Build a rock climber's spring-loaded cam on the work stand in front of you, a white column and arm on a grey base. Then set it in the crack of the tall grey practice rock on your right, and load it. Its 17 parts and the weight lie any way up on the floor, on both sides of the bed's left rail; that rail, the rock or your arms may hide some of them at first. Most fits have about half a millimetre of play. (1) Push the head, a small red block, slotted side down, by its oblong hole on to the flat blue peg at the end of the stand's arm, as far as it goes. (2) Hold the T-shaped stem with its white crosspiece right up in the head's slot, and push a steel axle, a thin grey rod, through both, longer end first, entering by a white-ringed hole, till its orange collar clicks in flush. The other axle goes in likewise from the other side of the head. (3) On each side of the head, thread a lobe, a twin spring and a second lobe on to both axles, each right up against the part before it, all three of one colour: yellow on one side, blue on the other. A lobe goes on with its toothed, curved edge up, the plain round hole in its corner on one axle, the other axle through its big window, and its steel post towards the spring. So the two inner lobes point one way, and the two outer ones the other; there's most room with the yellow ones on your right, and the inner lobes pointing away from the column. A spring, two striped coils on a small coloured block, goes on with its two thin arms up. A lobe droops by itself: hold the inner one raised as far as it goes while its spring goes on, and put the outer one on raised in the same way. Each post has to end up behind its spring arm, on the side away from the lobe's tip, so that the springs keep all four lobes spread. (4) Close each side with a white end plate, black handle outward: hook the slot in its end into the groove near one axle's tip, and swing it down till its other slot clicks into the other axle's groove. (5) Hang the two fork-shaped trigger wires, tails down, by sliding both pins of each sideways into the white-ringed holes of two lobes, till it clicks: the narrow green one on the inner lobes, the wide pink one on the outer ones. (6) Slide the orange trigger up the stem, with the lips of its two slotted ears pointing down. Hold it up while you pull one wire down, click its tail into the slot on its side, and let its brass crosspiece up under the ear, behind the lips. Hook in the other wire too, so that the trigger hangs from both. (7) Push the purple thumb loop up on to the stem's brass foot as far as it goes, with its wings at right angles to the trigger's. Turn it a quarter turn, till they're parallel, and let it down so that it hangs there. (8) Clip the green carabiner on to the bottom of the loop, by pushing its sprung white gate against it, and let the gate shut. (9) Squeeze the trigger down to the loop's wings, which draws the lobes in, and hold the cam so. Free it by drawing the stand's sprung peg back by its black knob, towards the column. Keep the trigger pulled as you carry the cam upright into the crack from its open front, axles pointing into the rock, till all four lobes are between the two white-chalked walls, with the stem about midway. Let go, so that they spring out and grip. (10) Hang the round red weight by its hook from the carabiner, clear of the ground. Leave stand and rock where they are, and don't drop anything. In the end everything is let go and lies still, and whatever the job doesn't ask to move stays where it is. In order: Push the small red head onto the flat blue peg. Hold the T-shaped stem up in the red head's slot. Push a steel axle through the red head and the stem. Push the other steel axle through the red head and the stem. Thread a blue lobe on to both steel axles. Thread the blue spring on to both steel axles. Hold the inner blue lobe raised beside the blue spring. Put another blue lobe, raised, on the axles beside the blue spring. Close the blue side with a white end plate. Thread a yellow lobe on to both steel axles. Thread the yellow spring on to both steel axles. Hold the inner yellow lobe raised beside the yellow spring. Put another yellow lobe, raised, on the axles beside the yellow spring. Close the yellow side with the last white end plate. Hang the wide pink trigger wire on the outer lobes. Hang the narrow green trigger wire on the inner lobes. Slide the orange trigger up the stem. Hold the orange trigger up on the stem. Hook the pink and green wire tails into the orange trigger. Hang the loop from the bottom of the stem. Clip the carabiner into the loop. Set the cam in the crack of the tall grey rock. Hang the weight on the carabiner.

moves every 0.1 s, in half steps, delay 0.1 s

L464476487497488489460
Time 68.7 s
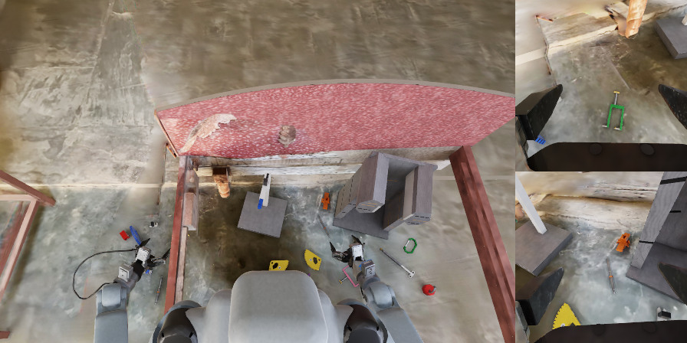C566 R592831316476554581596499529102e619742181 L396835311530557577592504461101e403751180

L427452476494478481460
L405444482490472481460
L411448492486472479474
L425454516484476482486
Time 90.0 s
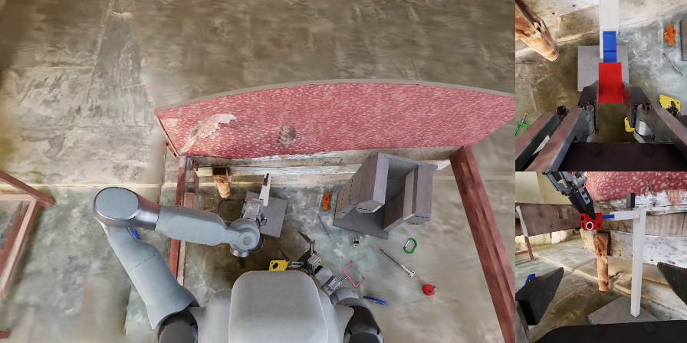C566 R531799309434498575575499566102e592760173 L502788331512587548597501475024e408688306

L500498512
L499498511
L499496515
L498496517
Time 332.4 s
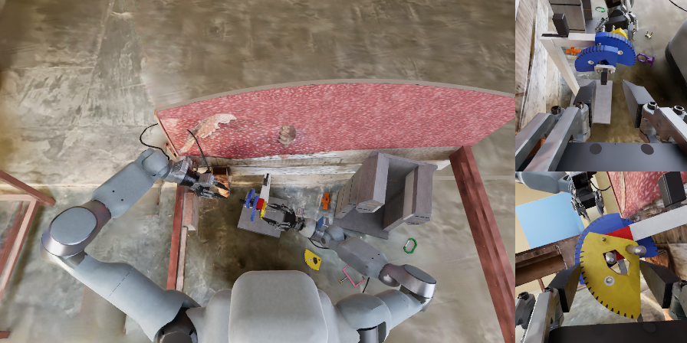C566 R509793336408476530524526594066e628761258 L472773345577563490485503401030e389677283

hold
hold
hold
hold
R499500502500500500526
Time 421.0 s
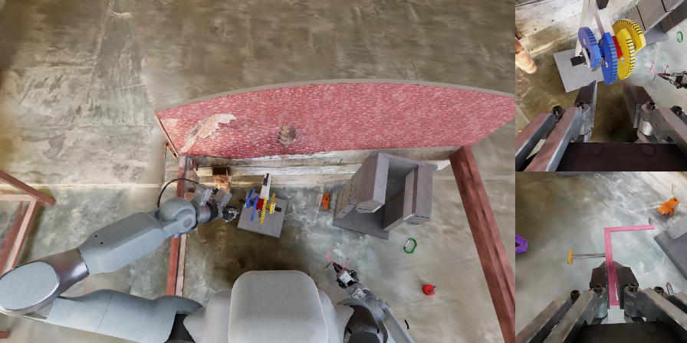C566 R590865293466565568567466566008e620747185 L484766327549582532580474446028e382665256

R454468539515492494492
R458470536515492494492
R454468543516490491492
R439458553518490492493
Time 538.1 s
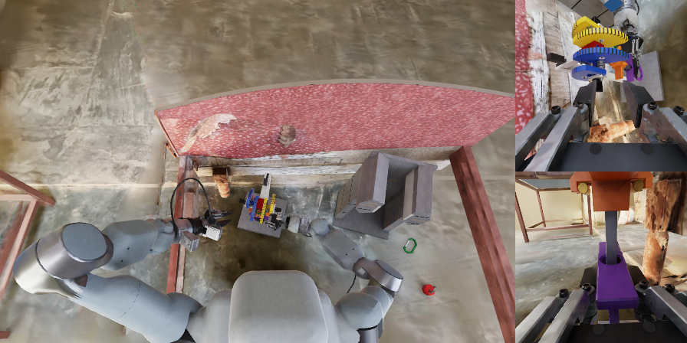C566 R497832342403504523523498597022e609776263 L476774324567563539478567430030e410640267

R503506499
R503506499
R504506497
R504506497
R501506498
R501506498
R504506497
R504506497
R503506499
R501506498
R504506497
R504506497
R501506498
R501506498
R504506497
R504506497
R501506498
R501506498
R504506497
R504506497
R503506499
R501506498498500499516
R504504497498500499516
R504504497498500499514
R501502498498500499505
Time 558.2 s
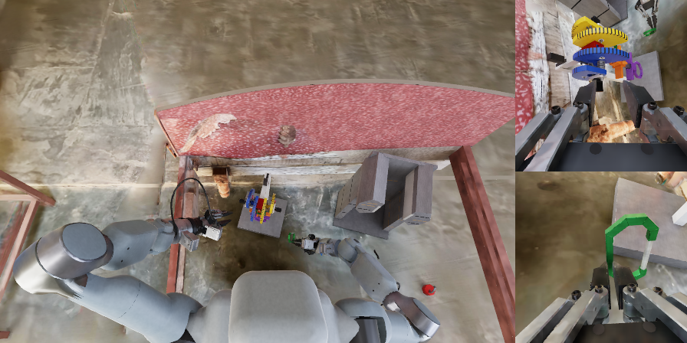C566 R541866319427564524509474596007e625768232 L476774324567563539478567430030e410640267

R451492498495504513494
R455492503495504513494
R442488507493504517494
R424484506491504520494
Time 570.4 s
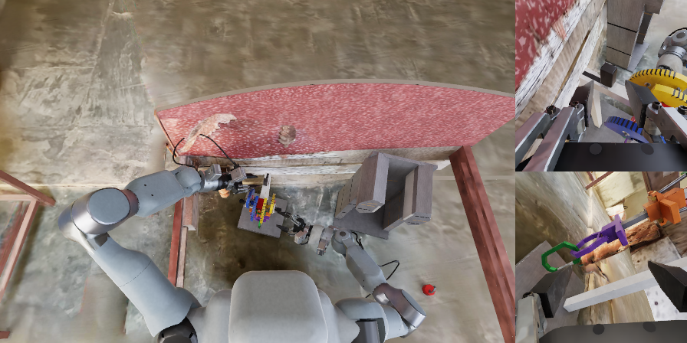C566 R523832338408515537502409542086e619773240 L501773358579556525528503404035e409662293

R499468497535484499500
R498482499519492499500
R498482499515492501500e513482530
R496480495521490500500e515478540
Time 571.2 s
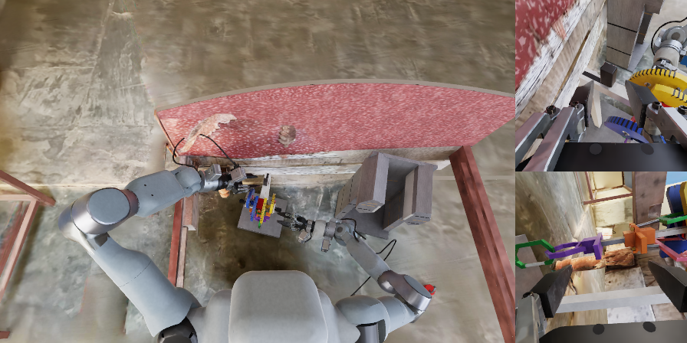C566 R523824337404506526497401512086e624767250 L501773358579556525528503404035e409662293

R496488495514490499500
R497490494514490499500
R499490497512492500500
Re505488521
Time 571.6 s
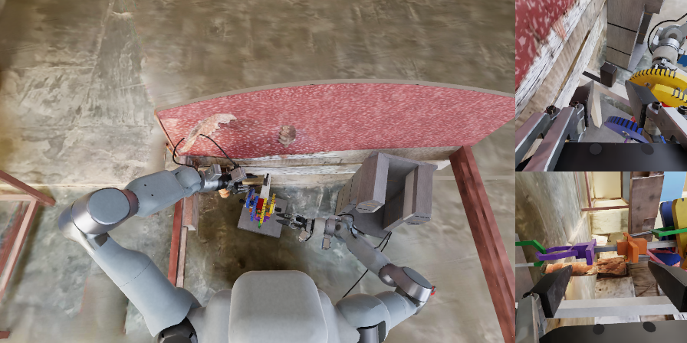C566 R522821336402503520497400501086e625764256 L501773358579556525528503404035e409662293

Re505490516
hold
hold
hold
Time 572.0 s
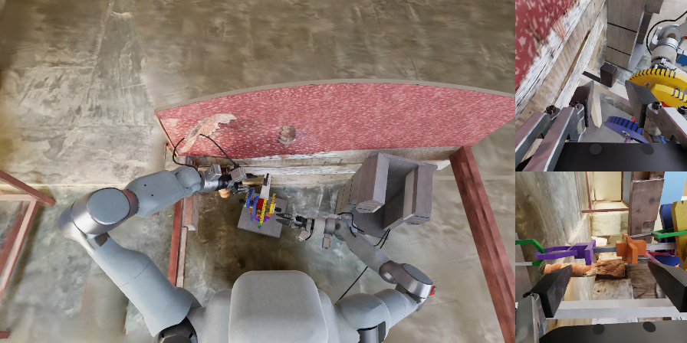C566 R521821336402503519497400500086e625763259 L501773358579556525528503404035e409662293

hold
R487500502 L511508504
R475500504 L523516508
R465500506 L529520509
R465498506e490500527 L531520510498500499500
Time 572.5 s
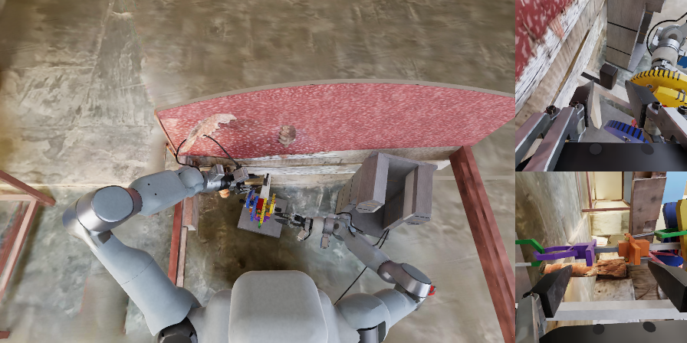C566 R519821337402503519497400500086e625763259 L504776359578557525528503404035e410663295

R479498505501500503500e497492526 L519512506
R482500499 L517510507
R481502501 L516510509
R478500502 L519510508
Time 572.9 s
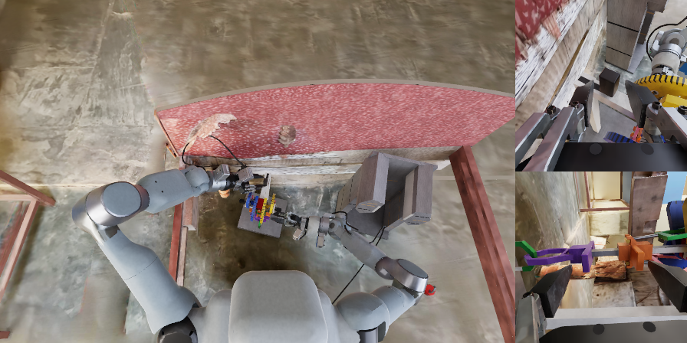C566 R515821338402502520498400500086e624763263 L508779360579557525529502404035e413665299

R484500500e497494519 L512506507
R486500501e497492521 L507502504
R485502499
R484500500
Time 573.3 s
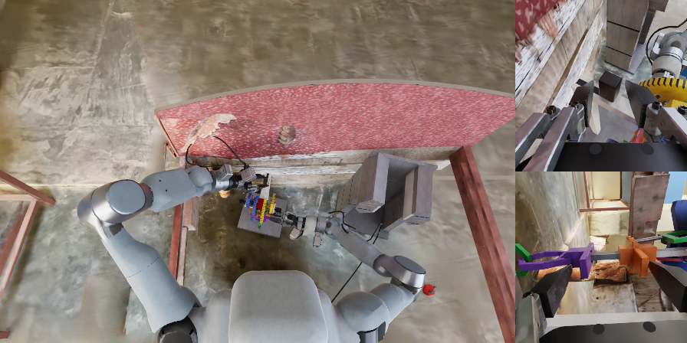C566 R512821338402502520498400500086e623763265 L510780361579557525529502404035e415666301

R481500501
R486500501
R491498500e496494516
Re499492515
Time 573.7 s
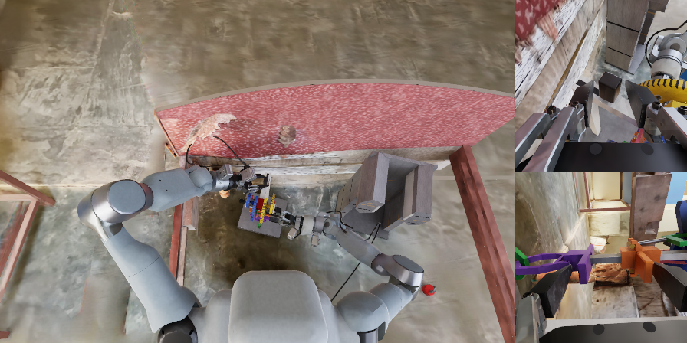C566 R510821339402502519498400500086e622764266 L510780361579557525528502404035e415666301

hold
hold
hold
R498502499499498502460
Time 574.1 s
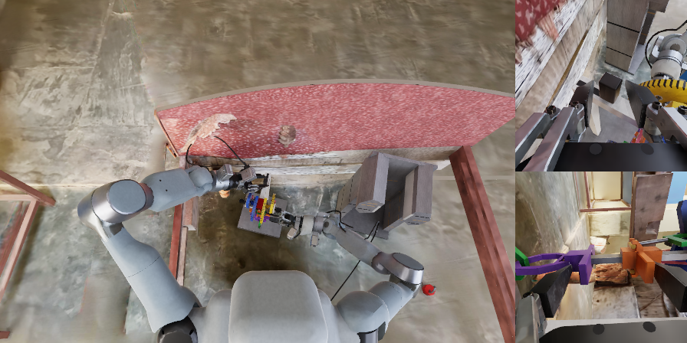C566 R509821339402502519498400500086e622762268 L510780361579557525528502404035e415666301

R500504500499498502460
R500510500499498502460
R502514496500500500475
R498506499500500500486e500494513
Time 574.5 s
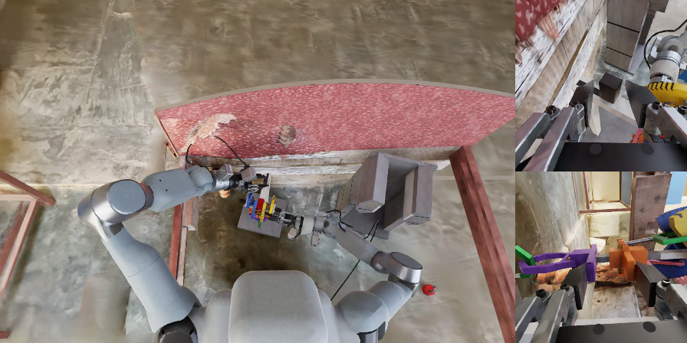C566 R510822339402501519499400500045e621763269 L510780361579557525528502404035e415666301

R498500499500500500493e500490516
R498498499500498500495
hold
hold
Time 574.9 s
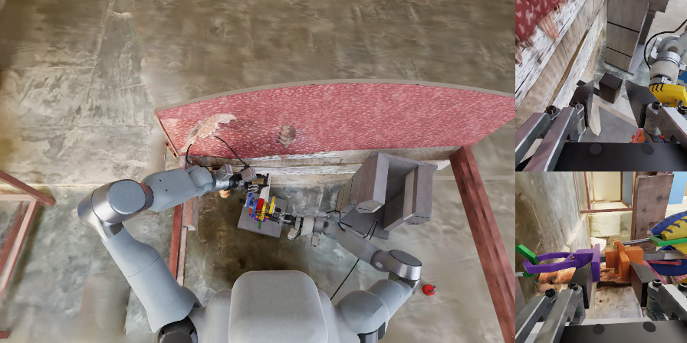C566 R510823339402502519498400500038e621762270 L510780361579557525529502404035e415666301

R497498501501500503506
hold
hold
hold
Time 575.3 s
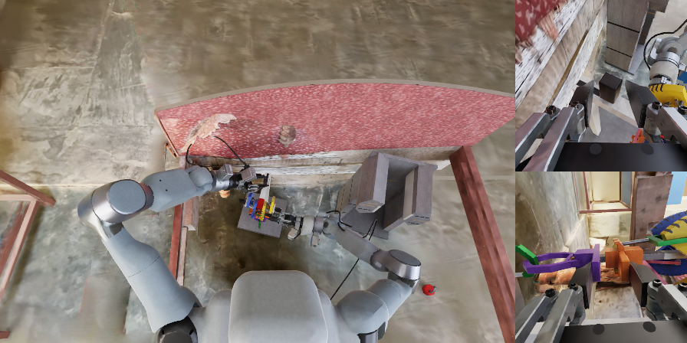C566 R510823339402501518499400500038e621762271 L510780361579557525529502404035e415666301

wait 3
R500492500 L501500507
R500488500 L502500513
R499488502 L503500511
R499488502 L503500511
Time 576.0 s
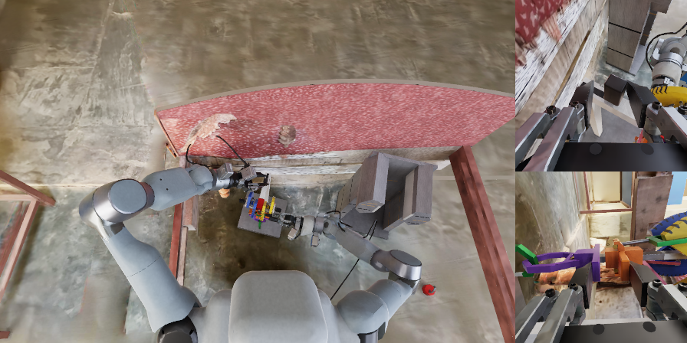C566 R510823338402502518498400500038e621762270 L511780362579556525529502404035e416667301

R498488504 L502500513
R498488504e504488514 L501500514
R496488503e503486515 L499498518
R496488503 L499498522
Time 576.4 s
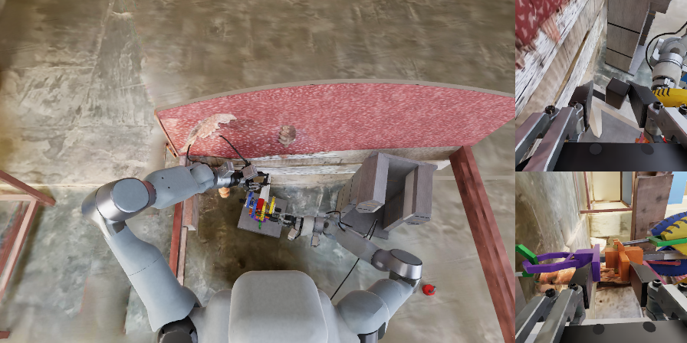C566 R510823338402502519498400500038e622761271 L512780363579557523527501404037e416667302

R496488503 L498498524
R496488503 L499496527
R496488503 L497496530
R496488503 L498496529503498499500
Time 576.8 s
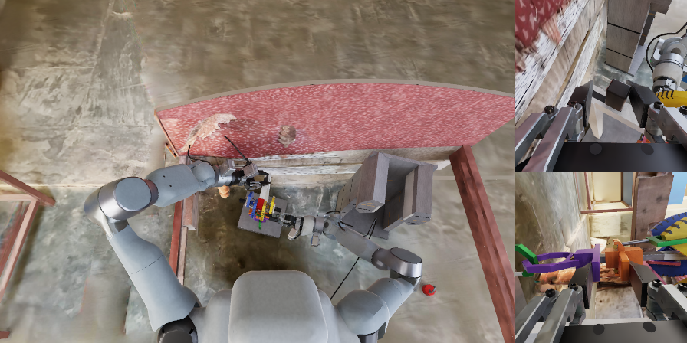C566 R510823338402502518498400500038e622760272 L512780364579557522527501404037e417668303

R498490504 L497496530
R498490504e502490513 L496496532
R498490504e502488513 L495496529
R499490502 L496496532
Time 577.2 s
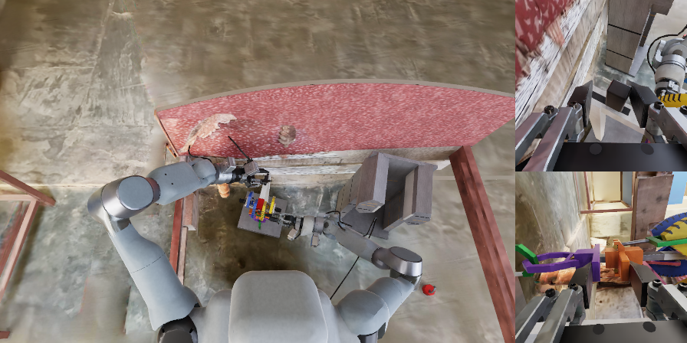C566 R510823338402502518498400501038e622759273 L513780366580556522526501403038e418669304

R498490504 L496496532
R498490504 L494496531
R498490504 L495496529
R498490504 L496496532
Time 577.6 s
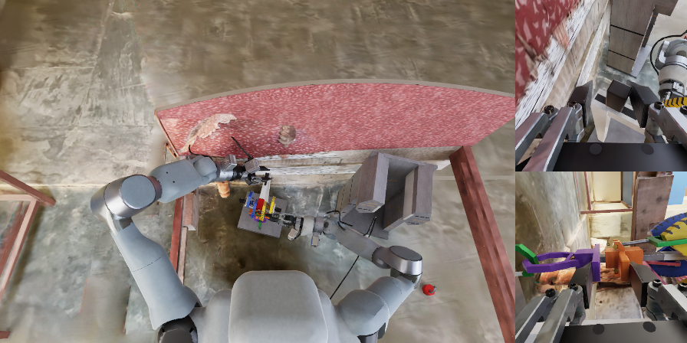C566 R510823338402502518498400500038e622759274 L514780369580556522526501403038e419670305

R498492504 L495496529
R498492504 L495496529
R498492504e500490512 L496496532
R500492504e500490512 L496496532
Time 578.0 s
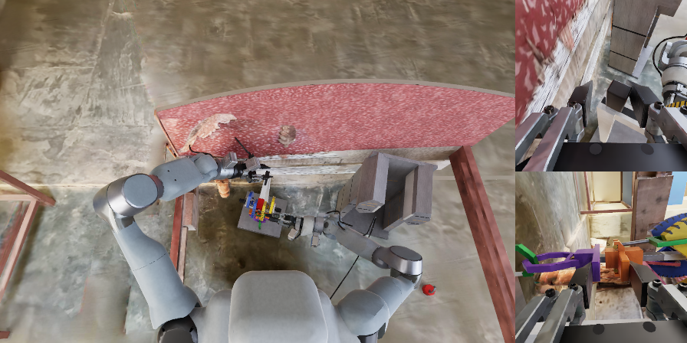C566 R510823338402502518498400501038e622758274 L514780371580556522526501403038e420671306

R498492504 L493496526
R500494504 L492496519e492506498
R501496503 L493496517
R502504501 L491496516
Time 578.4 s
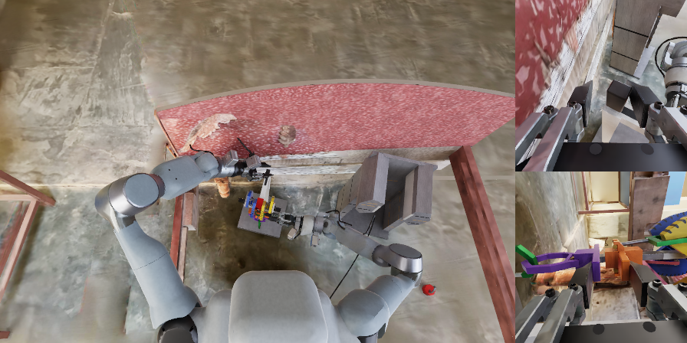C566 R510821338402501518499400500038e622757275 L515780373580556522526501403038e420672307

R502504501 L491496516
R502504501 L491496516
R502504501 L491496516
R502504501 L491496516
R500504488 L491496516
R496504475 L491496516
R493504462 L491496516
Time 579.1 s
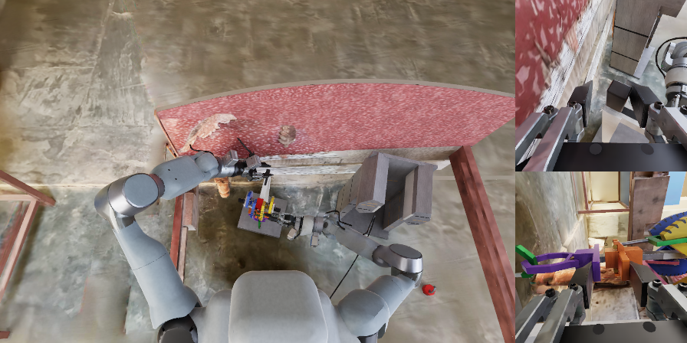C566 R509821337402500519499400500038e622757275 L515780373580556522526501403038e420672307

R494504460 L491496516
R510502456499504497500 L491496516
R529500452499506497500 L491496516
R547500451498510499500 L491496516
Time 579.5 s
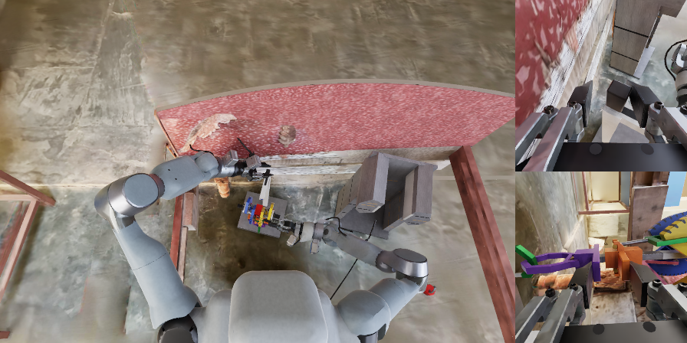C566 R510821330402501521499400499038e626756270 L515780373580556522526501403038e420672307

R555498453497512501500 L491496516
R548498458497510501500 L491496516
R549498461498512499500 L489496508
R555494462500514500500 L487496500
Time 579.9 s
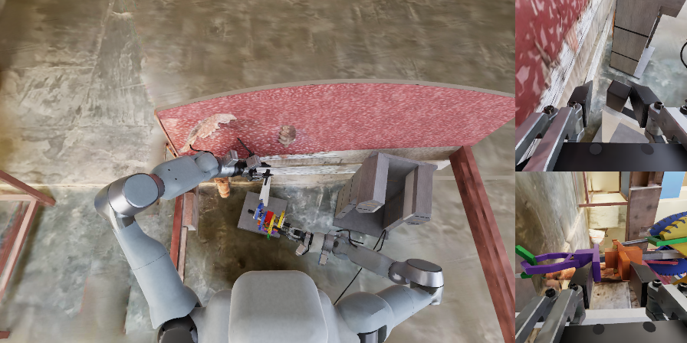C566 R520820323404501529499400500038e633751262 L515780373580556522526501403038e420672307

R555496462498512499500 L489496496
R556500464498512499500 L487496495
R560496465497516501500 L486496492
R558498465497514501500e521474457 L488496493
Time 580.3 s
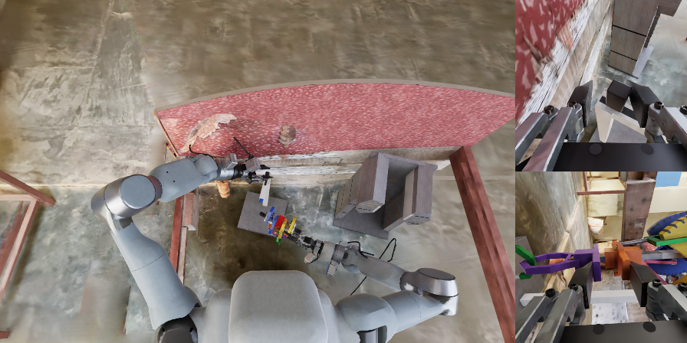C566 R532819317408501539499400499038e638745254 L514780370580556522526501404038e418671305

R558500465498514499500e518474458 L487496495
R564496471500518500500 L486496492
R562496474500518500500 L487496495
R560498473498518499500 L488496493
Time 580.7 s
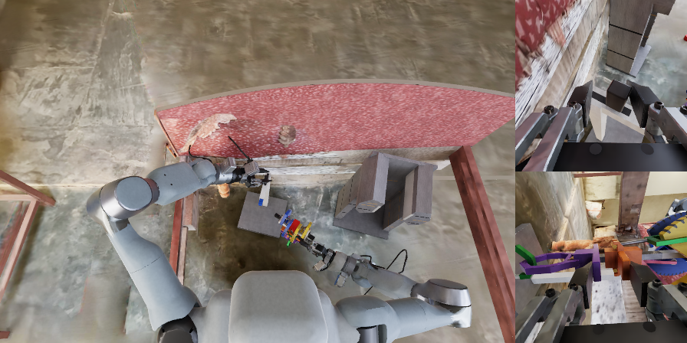C566 R544818312413501550499400500038e642739247 L513780366580556522526501404038e417670304

R563496473498520499500 L486496492
R560500473498518499500 L488496493
R559502471498520499500 L485496494
R566498475498524499500 L484494491
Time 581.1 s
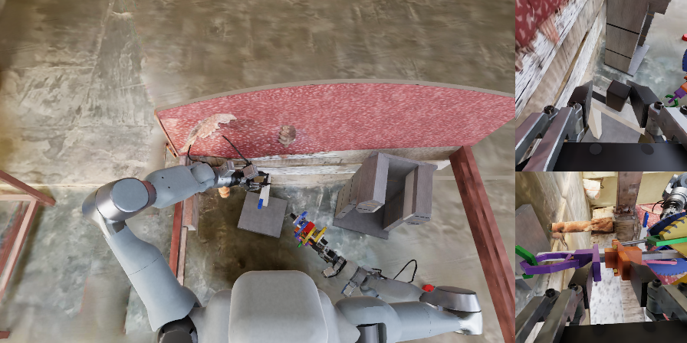C566 R555817309421501561499400500038e644735243 L512780363580556523527501404038e416669303

R560500473496520498500 L485496490
R559500475498522499500 L484494487
R565496476498526499500 L481490485
R556500476498522499500 L482490488e476498482
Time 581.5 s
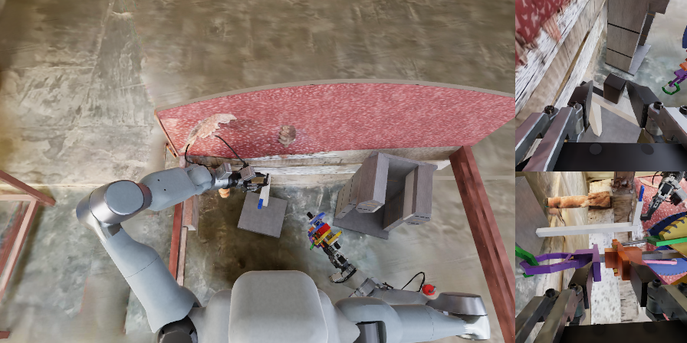C566 R569815306435500576499400500038e646731239 L509779362579556524528502404037e413667300

R556500476498522499500e503488477 L479486489e473496478
R563498480498528499500e503490474 L474480488
R552498483499522497500 L478482490
R552496483499522497500 L473484490
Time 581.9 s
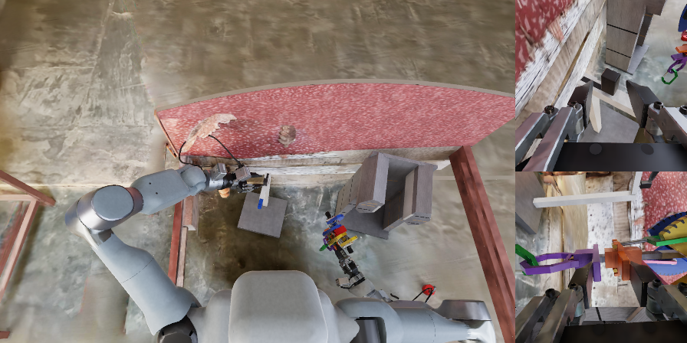C566 R582815304451501587499400501038e646729236 L505775360579556524528502404037e409666296

R565494485500530500500 L468482487
R546496486498522499500 L474486493
R543496484498520499500 L487496495
R560492487501530498500 L496500495
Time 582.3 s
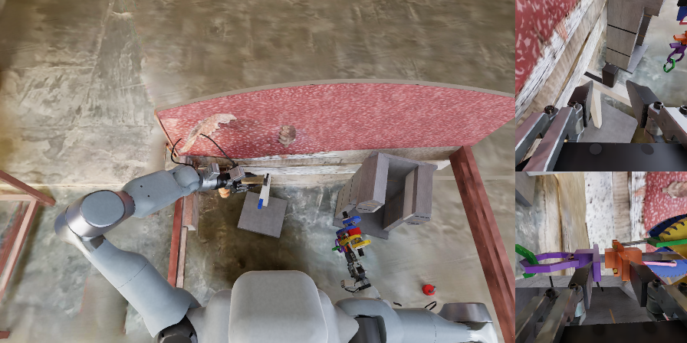C566 R592814302468502595499400502038e646728234 L501772359579556525528502404037e406664292

R543496487501520498500e500498475 L497502496
R539496487500520500500 L497502496
R560494487500530500500 L497502496
R542494489500522500500 L497502496
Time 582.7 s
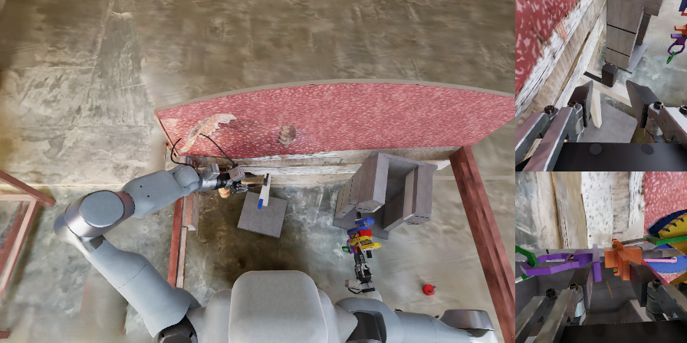C566 R603813300487502599499400502038e646729229 L501772358579556524528502404037e405664292

R535492490501518498500 L497502496
R540492490501520498500
R542494489500522500500
R523494492500512500500
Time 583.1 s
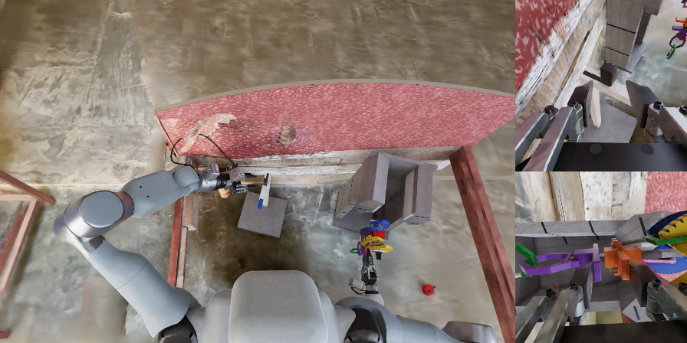C566 R612812298504502600499400502038e645729221 L500772358579556524528502404037e405664292

R516494495501508498500
R518494496501510498500e491502466
R519494494501510498500e490502460
R516496495501508498500
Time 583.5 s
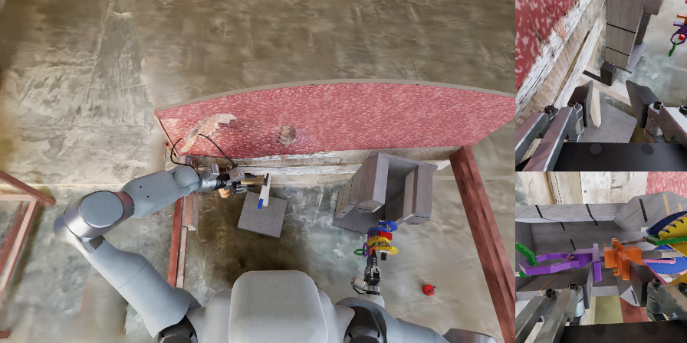C566 R616812297513502599499400502038e643729216 L500773358579556524528502404037e405664292

R514498496501506498500
R511498497500506500500
R511496497500506500500e490500465
R510496499501506498500e485500456
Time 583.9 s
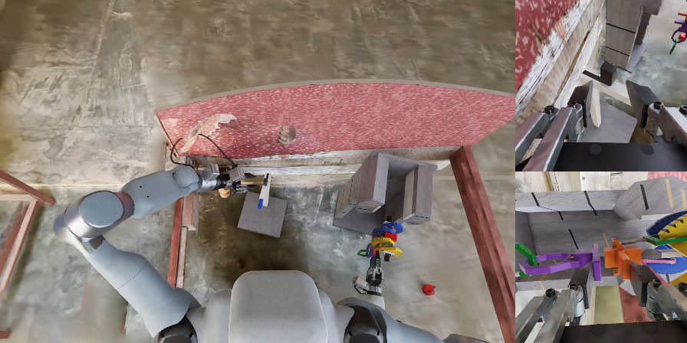C566 R619812297519502598500400502038e642730212 L500773358579556524528502404037e405664292

R508496498
hold
R496498500e497496489
R496500500e497498489
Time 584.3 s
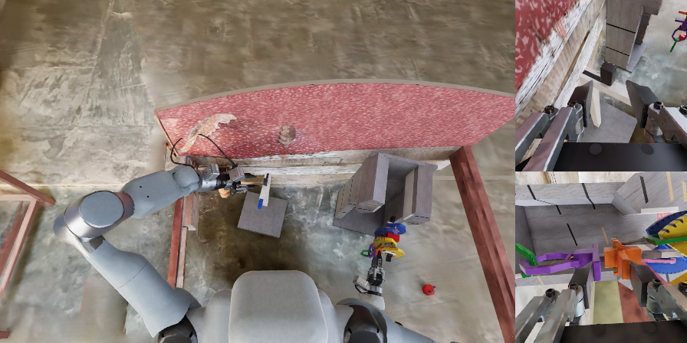C566 R621811296522502597499400502038e640730207 L500773358579556524528502404037e405664292

hold
hold
hold
hold
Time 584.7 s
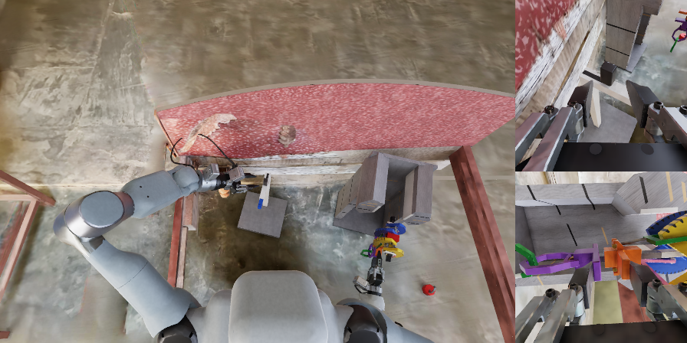C566 R621811296522501598499400502038e640730205 L500773358579556524528502404037e405664292

hold
hold
hold
hold
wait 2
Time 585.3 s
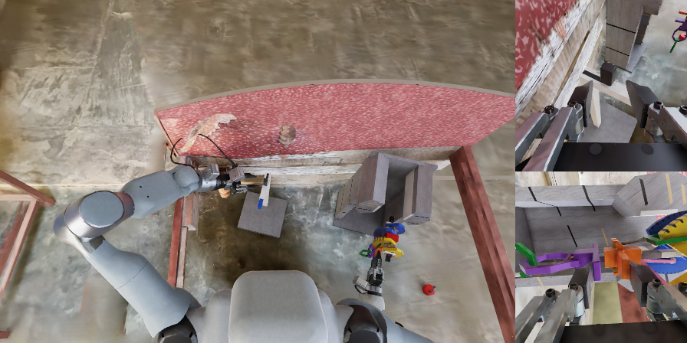C566 R620811296521501598499400502038e640730205 L500773358579556524528502404037e405664292

hold
hold
hold
hold
hold
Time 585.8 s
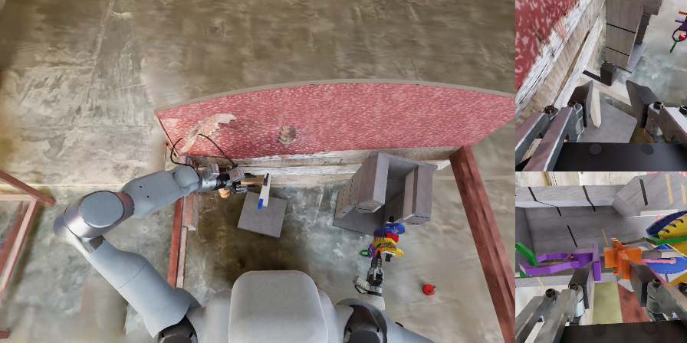C566 R620811296521501598499400502038e640730205 L500773358579556524528502404037e405664292

hold
hold
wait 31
R506500515
R510502528504498500500
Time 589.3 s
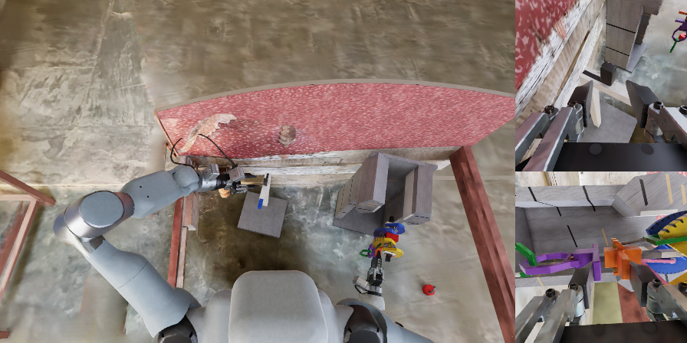C566 R620812297521502598499400502038e640730205 L500773358579556524528502404037e405664292

R509500525e485516474
R508502523e479518463
R514502517503504499500
R514500521
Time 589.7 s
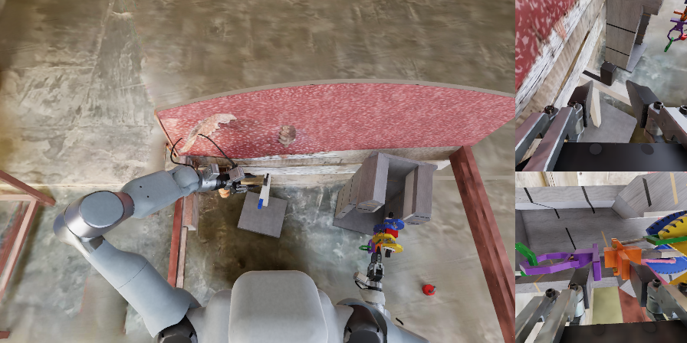C566 R622812301520500598499400500038e638733202 L500773358579556524528502404037e405664292

R506498515
R505500512503500499500e481514472
R504500514e477518467
R512500511
